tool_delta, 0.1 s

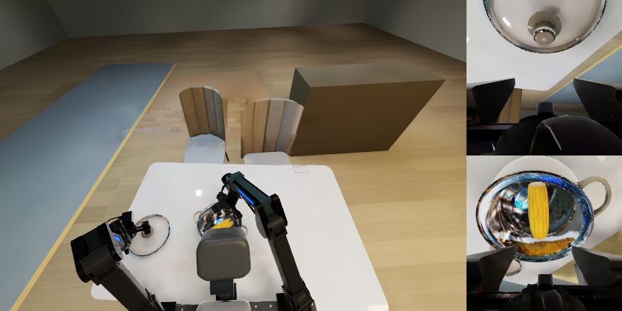R -64 872 423, -31 92 -22, 54 -2 -84, 84. L -521 916 381, -16 75 65, -97 1 -26, 84. Camera 1088, -2 72 69, 100 3 0

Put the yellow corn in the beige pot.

R499502494500500499501 L500500500500500500501
